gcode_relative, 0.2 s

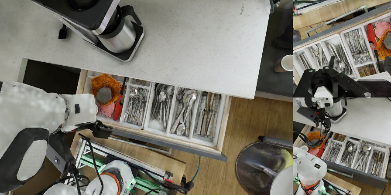R 266 59 218, -11 -15 -98, 25 95 -17, 87. Camera 384 -153 753, 1 18 -98, 33 -93 -16

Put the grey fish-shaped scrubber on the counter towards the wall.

G91 G1 X11.4 Y31.2 Z-40.2 A0.5 B-3.6 C-4.5 S87.0
